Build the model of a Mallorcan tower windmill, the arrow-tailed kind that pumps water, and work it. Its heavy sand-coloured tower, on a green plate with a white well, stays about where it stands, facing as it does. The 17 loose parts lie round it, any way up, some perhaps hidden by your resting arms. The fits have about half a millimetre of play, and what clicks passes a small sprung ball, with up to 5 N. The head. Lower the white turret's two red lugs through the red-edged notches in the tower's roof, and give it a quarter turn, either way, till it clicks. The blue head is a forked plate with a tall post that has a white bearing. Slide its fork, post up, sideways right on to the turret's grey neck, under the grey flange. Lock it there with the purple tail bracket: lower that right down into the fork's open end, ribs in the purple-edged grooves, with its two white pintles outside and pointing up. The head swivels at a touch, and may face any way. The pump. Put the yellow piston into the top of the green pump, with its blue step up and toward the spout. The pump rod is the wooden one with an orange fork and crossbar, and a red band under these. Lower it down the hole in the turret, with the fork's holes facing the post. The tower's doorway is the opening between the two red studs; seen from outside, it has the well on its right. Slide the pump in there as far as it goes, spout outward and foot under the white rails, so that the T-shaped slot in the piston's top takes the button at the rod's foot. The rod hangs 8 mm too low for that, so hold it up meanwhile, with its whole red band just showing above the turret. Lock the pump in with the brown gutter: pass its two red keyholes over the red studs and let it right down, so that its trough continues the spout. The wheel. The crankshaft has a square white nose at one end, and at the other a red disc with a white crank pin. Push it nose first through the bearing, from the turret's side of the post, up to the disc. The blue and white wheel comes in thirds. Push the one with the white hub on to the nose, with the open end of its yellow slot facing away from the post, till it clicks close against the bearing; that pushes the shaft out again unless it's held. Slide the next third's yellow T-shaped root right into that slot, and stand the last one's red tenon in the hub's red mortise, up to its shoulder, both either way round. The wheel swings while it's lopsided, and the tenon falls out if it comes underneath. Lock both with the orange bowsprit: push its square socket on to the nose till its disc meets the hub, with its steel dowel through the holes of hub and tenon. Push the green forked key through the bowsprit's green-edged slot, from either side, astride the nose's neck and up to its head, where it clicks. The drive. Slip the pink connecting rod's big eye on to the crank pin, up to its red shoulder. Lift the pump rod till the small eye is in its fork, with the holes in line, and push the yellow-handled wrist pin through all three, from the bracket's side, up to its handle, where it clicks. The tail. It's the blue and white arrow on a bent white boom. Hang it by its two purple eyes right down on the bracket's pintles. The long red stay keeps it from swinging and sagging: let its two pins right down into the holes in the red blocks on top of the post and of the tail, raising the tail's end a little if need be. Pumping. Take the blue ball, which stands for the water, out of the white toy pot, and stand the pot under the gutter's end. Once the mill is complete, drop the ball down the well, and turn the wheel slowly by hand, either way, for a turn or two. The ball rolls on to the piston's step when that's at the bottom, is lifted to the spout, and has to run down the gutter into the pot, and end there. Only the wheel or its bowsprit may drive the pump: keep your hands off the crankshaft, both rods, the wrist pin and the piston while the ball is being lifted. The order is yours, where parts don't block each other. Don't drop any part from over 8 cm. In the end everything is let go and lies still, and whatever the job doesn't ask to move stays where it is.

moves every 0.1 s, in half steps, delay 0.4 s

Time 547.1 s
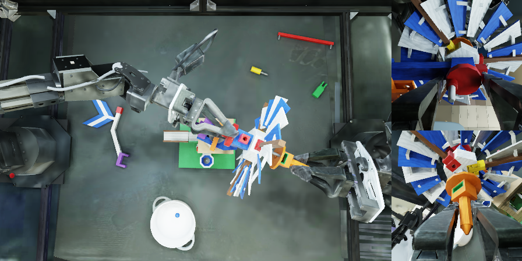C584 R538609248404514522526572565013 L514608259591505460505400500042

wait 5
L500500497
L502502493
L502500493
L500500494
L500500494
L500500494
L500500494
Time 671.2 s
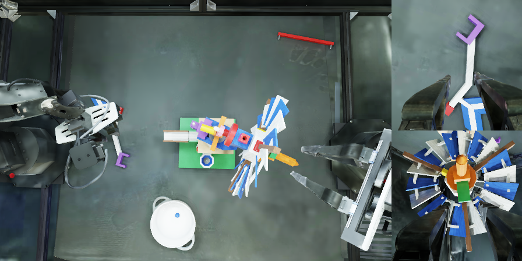C584 R536596249433567531457499410032 L440660262518595473408507463028

L497506497
L497506497
L496506495
L499504498
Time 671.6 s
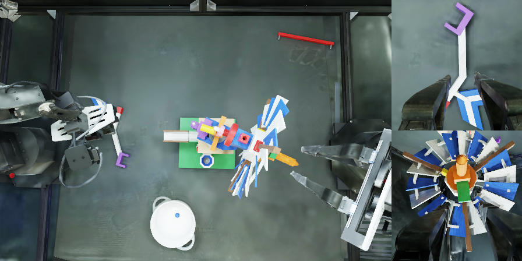C584 R536596249433567531457499410032 L437661263515596477406507468028

L497504497
hold
hold
hold
hold
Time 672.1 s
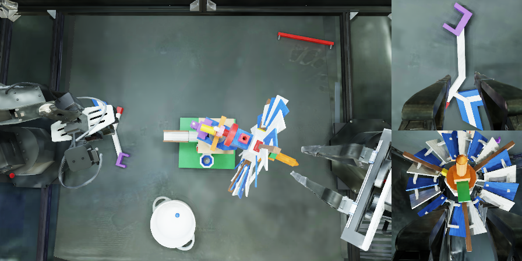C584 R536596249433567531457499410032 L437661263514596477405506469028

L503522495
L505536490
L506542489
L506526492
L505522493
L503520495
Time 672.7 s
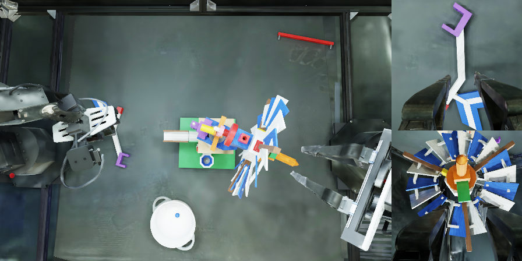C584 R536596249433567531457499410032 L437665262513596477405505469028

L502522493
L502520493
L503516495
L502514496
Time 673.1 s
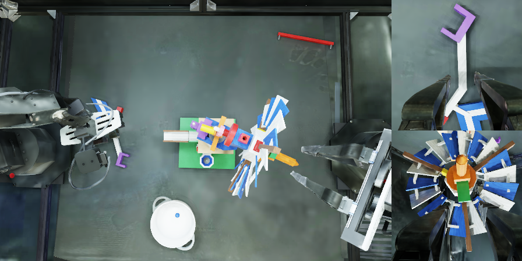C584 R536596249433567531457499410032 L438669261513596477405505468028

L502512496
L502514496
L500508497
L500502497
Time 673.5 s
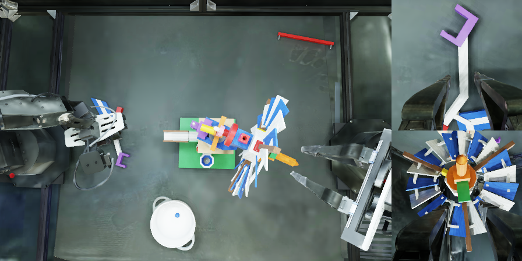C584 R536596249433567531457499410032 L438673260513596477405506468028

hold
hold
L499500498500502500481
L502500499500502500481
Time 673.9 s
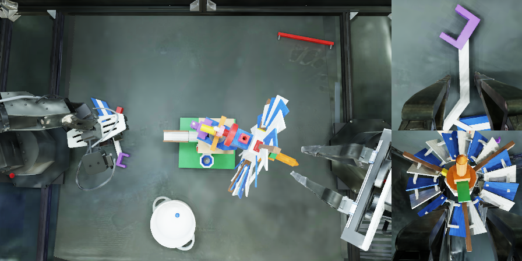C584 R536596249433567531457499410032 L439674260514596477405506468028

L502500499500500500490
hold
hold
hold
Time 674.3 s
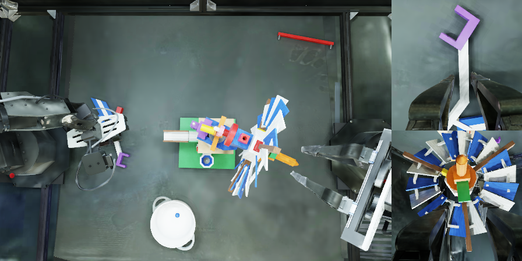C584 R536596249433567531457499410032 L439674260513596477405506468011

L500500500500500500489
L499500498500500500489
L500500500500500500490
hold
hold
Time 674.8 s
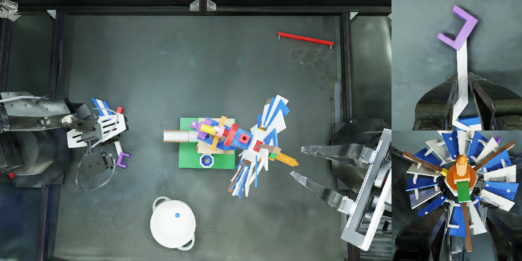C584 R536596249433567531457499410032 L439674260513596477405506468011

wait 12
R500488500 L500496500
R499476498 L500492500
R499466498 L500490500
R497462500 L501486502
R497462500 L504486502
R497462500 L505484503
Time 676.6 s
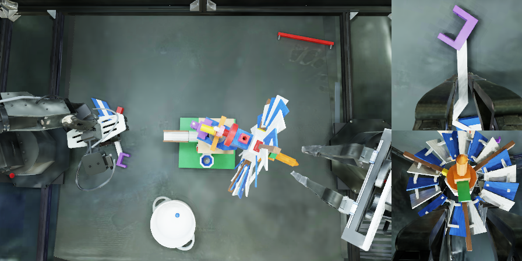C584 R536595249433567531457499410032 L438674260513596476405505469011

R498462501 L508484503
R498464501 L510482505
R496470511501504502500 L512478505
R496472520505508503500 L512472505
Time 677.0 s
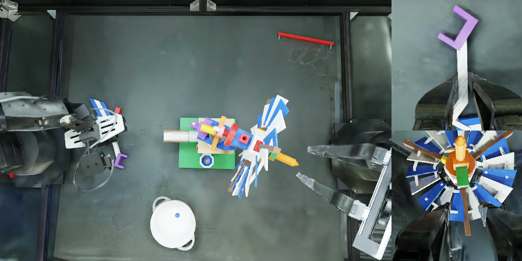C584 R535589249433567531457499410032 L437673259512596476405504469011

R494474527508510506500 L512470505
R495472528508512506500 L512468505
R494470529507512508500 L512468505
R494472529508512506500 L512468505
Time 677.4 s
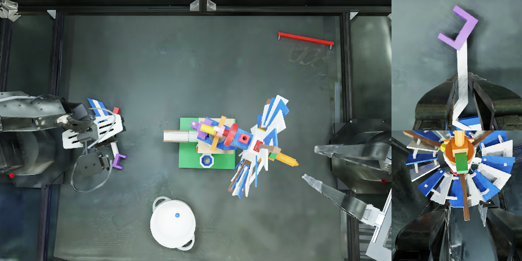C584 R535584250433566533456500410032 L437671259511596476405503469011

R495476525507510505500 L512472505
R495476525508510506500 L518474508508502493490
R495474528507512508500 L522476510512502492490
R497474530508512509500 L525476510515502493490
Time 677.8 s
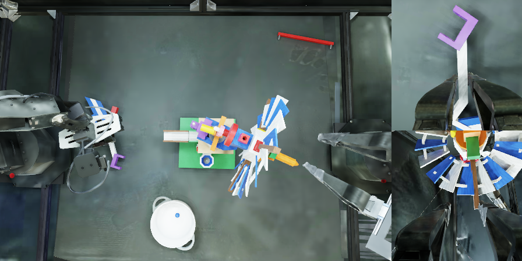C584 R534580254433562540451503413032 L437667259511596476405503469011

R497474530509512508500 L528474510516502491490
R496472532509512508500 L529474512518502490490
R496472532509514508500 L528474510518502490490
R498480523505510506500 L523478509511502491490
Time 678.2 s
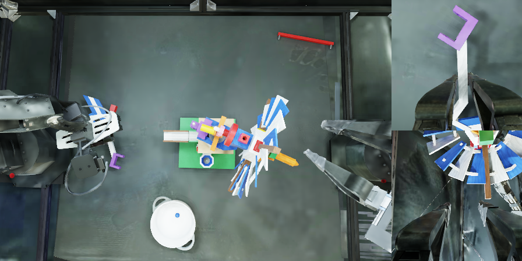C584 R534577258433559545447505415032 L437665259512597479405505469011

R500478521505510506500 L523478509512502492490
R500476524507510508500 L526476512513500491490
R499474530509512508500 L530474511516502488490
R501470531509514508500 L529472512518502490490
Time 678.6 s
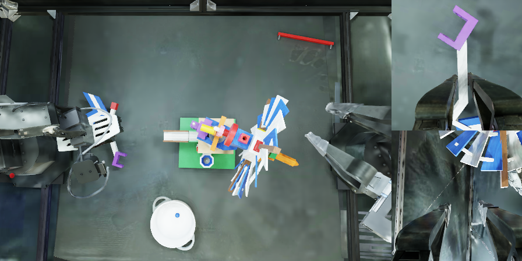C584 R533573263434554552442507419032 L439662260514598487405510470011

R501470531509514508500 L529472512518502490490
R499472530509512508500 L530472511516502488490
R501472528509512508500 L530472511516504488490
R501470528511514509500 L530470511516504488490
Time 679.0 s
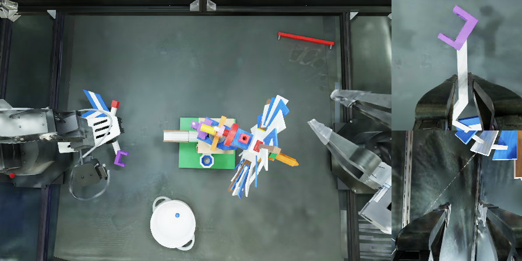C584 R533570266435549558437509423032 L441660261516598494405514471011

R504468529511514509500 L530470511518502490490
R504468529511514509500 L530468511518502490490
R505468530511512509500 L532468509516502488490
R505472527509512508500 L529470509515502490490
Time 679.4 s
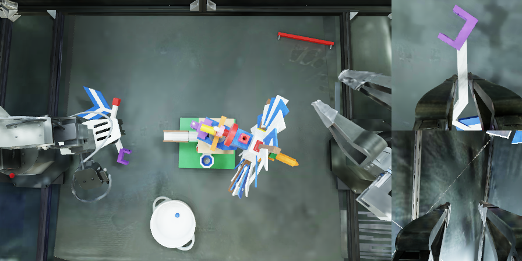C584 R533566271438542566431510428032 L444658263520598504405520474011

R505472524509512508500 L529470509515502490490
R505468524511512509500 L529468509516504488490
R507466526511512509500 L531468508518502487490
R507464526512512511500 L531466508519502489490
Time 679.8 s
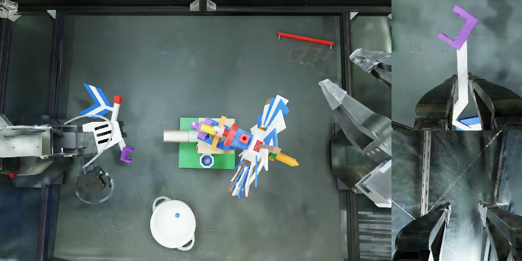C584 R533561276441536572426511433032 L446655264522597513406525477011

R508466527512514511500 L532464509519504489490
R506472522509512508500 L529470509515504490490
R508470522509512508500 L528470508515502490490
R511468522511512509500 L528470508515502490490
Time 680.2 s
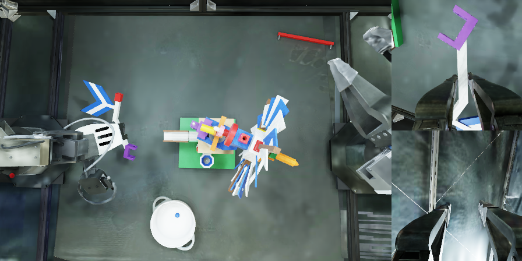C584 R534557279444529577422512439032 L449652265526594522407530480011

R511464522512512511500 L532468506516502488490
R511464522514512509500 L532466509518502490490
R511464525514514509500 L531466508518502490490
R509470519509510508500 L527470506513502491490
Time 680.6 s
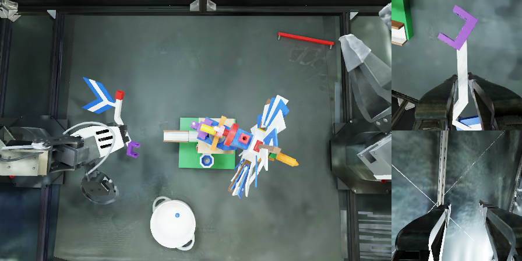C584 R535553282447523582418512444032 L451650266528591529407534483011

R511468519509510508500 L528470505515504490490
R512468516511512509500 L528468508516502488490
R513464518514512509500 L532466506518504490490
R513462518514512509500 L532466506518502490490
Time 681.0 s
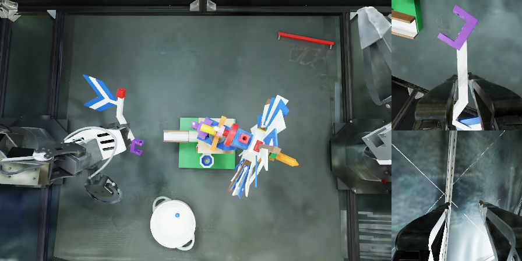C584 R536548285451515586415512450032 L453647267531588537408538487011

R514460519515512511500 L532464506519502489490
R512472516511510509500 L525470505513502491490
R512472514509510508500 L525470505513502491490
R513468512512510508500 L528468508516502488490
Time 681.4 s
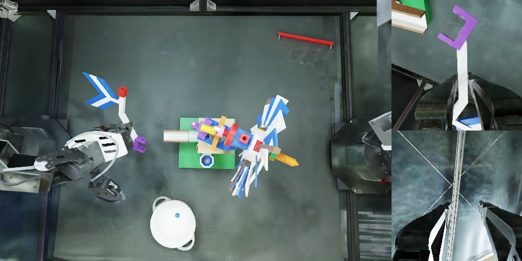C584 R537543288456506590411511456032 L456644269534582545410542492011

R516462512514512509500 L531464505518502487490
R517460514515514511500 L532462504518504487490
R517462514515514511500 L531462505518504487490
R517462514515512511500 L531464508519502489490
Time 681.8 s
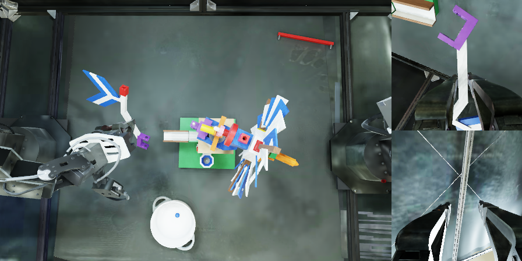C584 R539539290461499592408510461032 L458641270536577552411545496011

R519460513515512511500 L532462506519502489490
R519458510516512510500 L532460506519502489490
R518460508516512510500 L532460506519504489490
R518462508515512511500 L529462506518502487490
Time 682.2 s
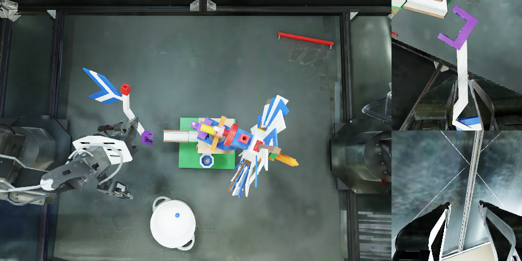C584 R541533292467490594406508468032 L461638271540570559412548502011

R519462507515512511500 L530462503518502487490
R520460504516512510500 L531460505521502487490
R521460503518512511500 L531460505521504487490
R520460501518512511500 L531458505521504487490
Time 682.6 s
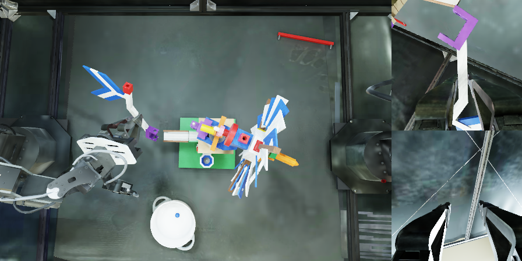C584 R543528294473481594404506473032 L464635272542563565414550508011

R520464504515510511500 L528460505518502487490
R518464500516510510500 L530460503518502487490
R520462499516510510500 L528460505518502487490
R520462496519510510500 L530458503521504487490
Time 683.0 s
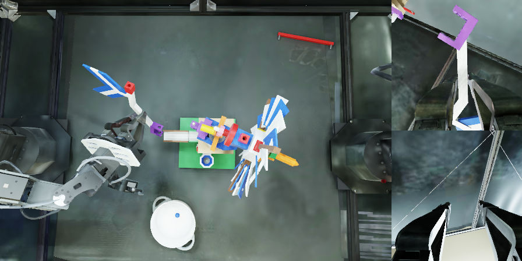C584 R546522294480470593402503480032 L467631274545552572416552515011

R521460497519512510500 L531456505522504486490
R519466497515510508500 L528460502518504487490
R517468496515510508500 L528460502516504488490
R518466493518510511500 L528458502518502487490
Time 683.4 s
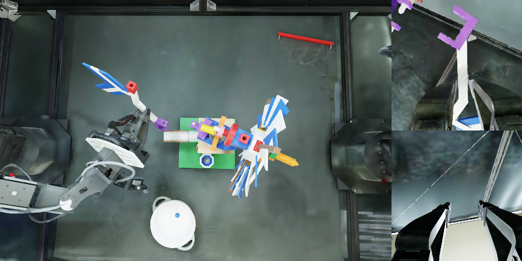C584 R548517294486461591401500485032 L470628275547543577418553521011

R522462492520510511500 L530456503521502484490
R521462490519510510500 L530456503521502484490
R518470493515508508500 L524462503516502488490
R518470490517508507500 L526468499509502489490
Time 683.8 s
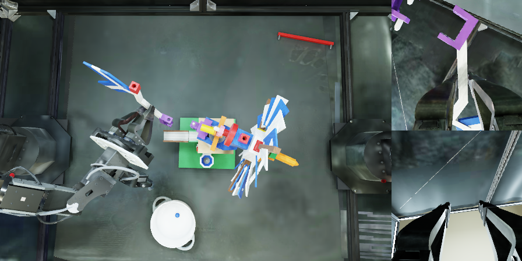C584 R550512293493453588401497490032 L473625276550533580420553528011

R519468489518510508500 L529474493505502490490
R519466486521510509500 L527476492503500492490
R521464484522510510500 L527478492501500492490
R516474488515508508500 L523478493501500492490
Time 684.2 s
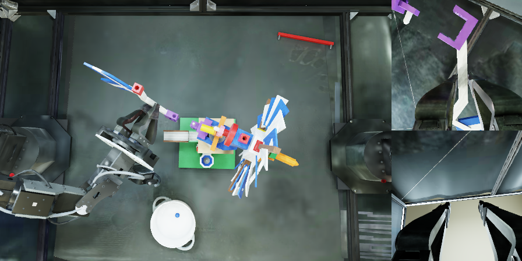C584 R552507292499444583400494494032 L476622276551524582422552534011

R514474485517506507500 L516478494502500493490
R514472483519508507500 L510478496502500493490
R517468480523510509500 L507478499500500494490
R517468480523510509500 L509478498500502494490
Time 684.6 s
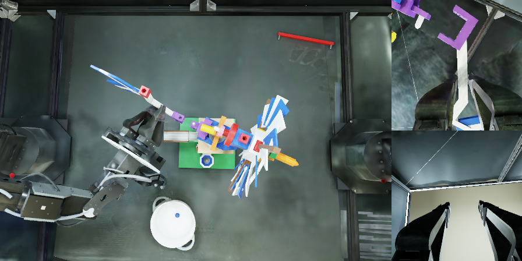C584 R554502290505436576400491499032 L479622275552523583422553534011

R517468477523508509500 L509478498499502493490
R515470474523508509500 L506480498500502494490
R515470471523508509500 L503484500
R515472474522508507500 L503490500
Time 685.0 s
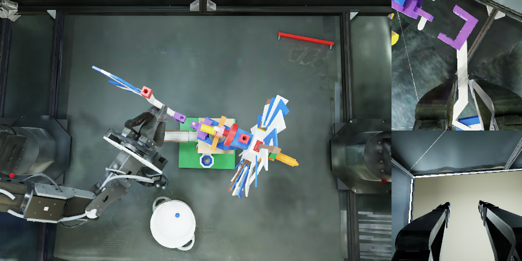C584 R556498287510428568401487501032 L480621275551523583422553534011

R513474473522508507500 L502494499
R513476470525508507500 L500498500
R509478468527508506500
R509478471524506506500
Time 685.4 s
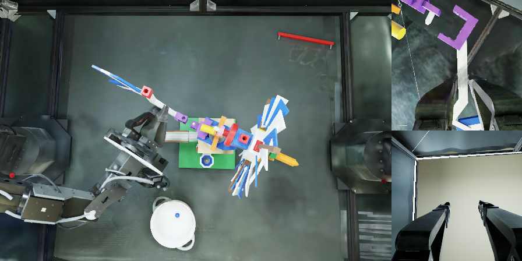C584 R557494282515420558401484504032 L481619275552522582423554534011

R511480470522506504500
R509482468525506505500
R508482467525506505500
R505484469522506504500
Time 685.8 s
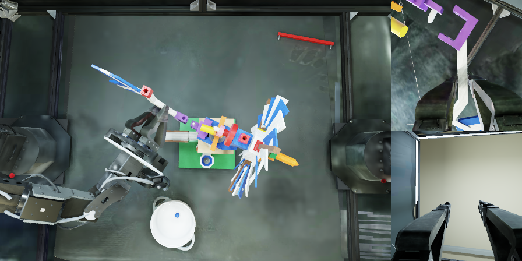C584 R558490278520413545402481505032 L481619275552522582424555534011

R505486472520506504500
R503490473520504504500
R505492475518504503500
R504492478515504502500
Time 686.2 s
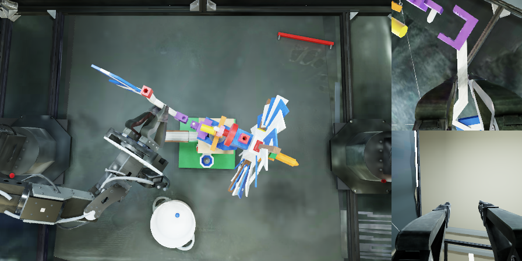C584 R558488272522408532402479506032 L481619275552522582423554534011

R506492479515504502500
R506494482514502504500
R504494486511502504500
R505494488510502502500
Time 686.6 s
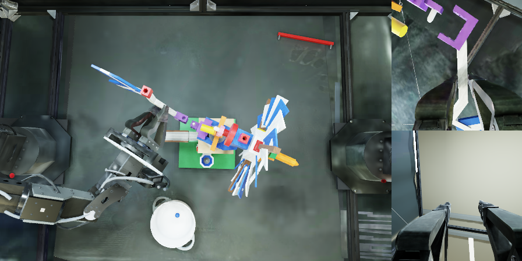C584 R557486268523405522403478506032 L481619275552522582423554534011

R506496489510502502500
R506494489510500502500
R504496489508500501500
R505496490507502502500
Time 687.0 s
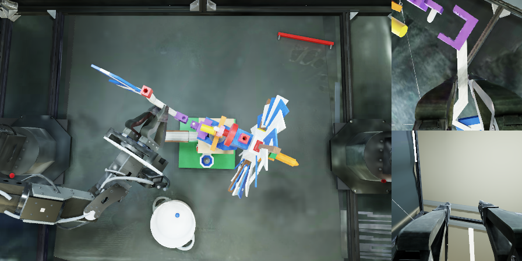C584 R557486265524404516403477506032 L481619275552522582423554534011

R505496490507502502500
R503496492507500502500
R503498492507500502500
R505496490507500502500
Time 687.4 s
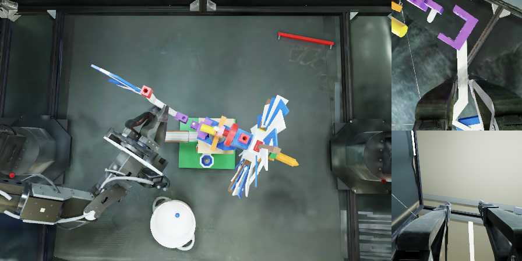C584 R557486264524403511403477506032 L481619275552522582423554534011

R506496492507502502500
R506496492507500502500
R505496490507500502500
R505496490508500503500
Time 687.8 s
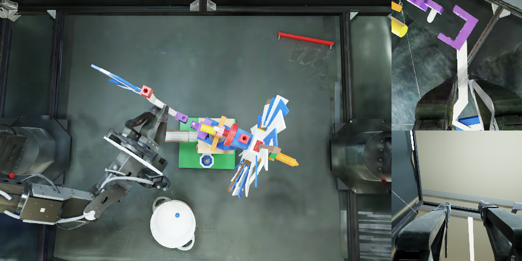C584 R556486262523403507403477506032 L481619275552522582423554534011

R503496492507500502500
R507496496
R509496498
R508496501
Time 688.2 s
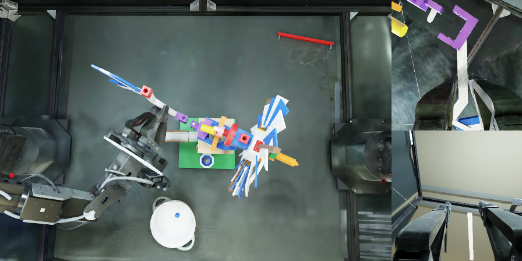C584 R556486260523403504403477506032 L481619275552522582423554534011

R508496501
R508496501
R509496498
R509496498
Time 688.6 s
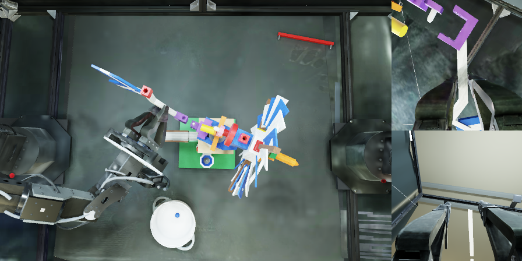C584 R555486260523403501403477506032 L481619275552522582423554534011

R510498499
R506498500
R506498500
hold
R498502489510502499500
R493504477517504498500
R488504471521506497500
